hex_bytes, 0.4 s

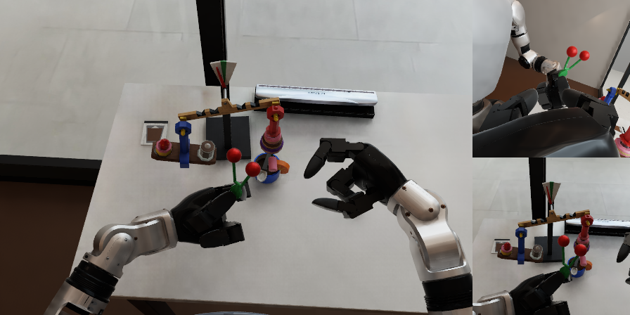R 101 517 253, -96 5 -28, -29 -23 93, 31, tips -14 58 126, -14 97 123, -48 37 56. L -5 524 239, 52 -85 -4, 68 38 63, 4, tips 18 80 118, 22 90 123, 51 42 48. Camera 709, -1 86 50, 100 1 0

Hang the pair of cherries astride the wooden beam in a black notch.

67C5644EC61C277A2B9B88008008008008008008008008006DB863914882C95CA8FFF800800800800800800800800800
